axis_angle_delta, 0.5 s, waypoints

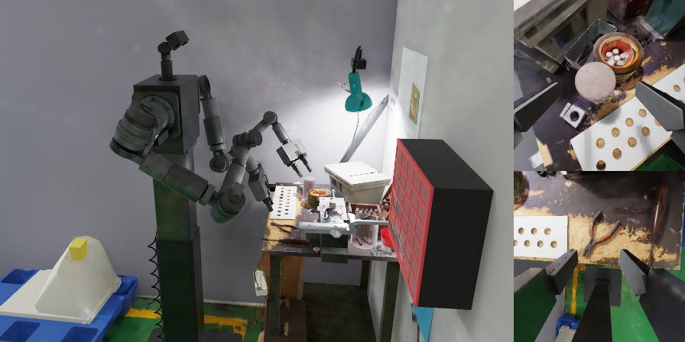R 400 -34 110, 40 12 -91, 4 -99 -11, 44. L 535 340 120, 55 -32 -77, -51 -86 -1, 80. Camera 516 -1714 871, -10 93 -34, 99 10 0

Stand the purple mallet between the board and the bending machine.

right gripper: 4.4
left position: 2.2 -0.9 -4.9; rotation: -0.83 0.10 0.55 0.6; gripper: 8.0
